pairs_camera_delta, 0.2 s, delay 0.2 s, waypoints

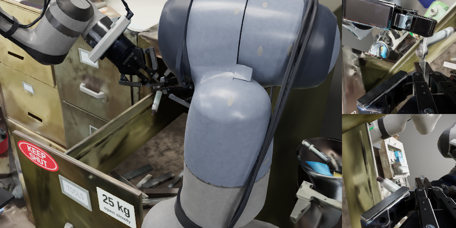R -36 -67 1078, -95 14 29, -20 -96 -18, 7. L -34 -74 1140, 74 67 3, -67 73 9, 10. Camera 1983, 0 -84 -55

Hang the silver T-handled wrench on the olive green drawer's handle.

R: position x=+0 y=+0 z=+0 rotation rx=+0.2 ry=-0.1 rz=+0.0 grip=+13 | L: position x=-1 y=+0 z=+1 rotation rx=-0.2 ry=+0.3 rz=+0.0 grip=-9
